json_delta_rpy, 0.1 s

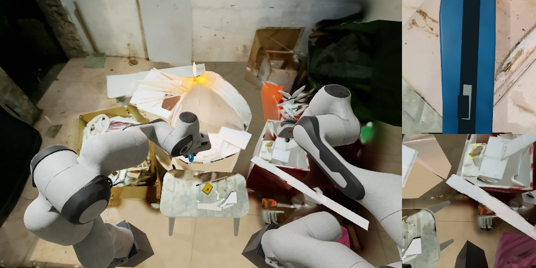R 339 -403 416, -1 0 -100, -9 -100 0, 78. L 371 41 212, -7 0 -100, 26 -97 -2, 28. Camera -103 -10 1154, 53 0 -85, 1 -100 1

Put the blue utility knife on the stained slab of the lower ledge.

{"left": {"position": {"x": 1.2, "y": 0.4, "z": -5.6}, "rotation": {"roll": -0.2, "pitch": 0.0, "yaw": -0.1}, "grip": 0.30}}
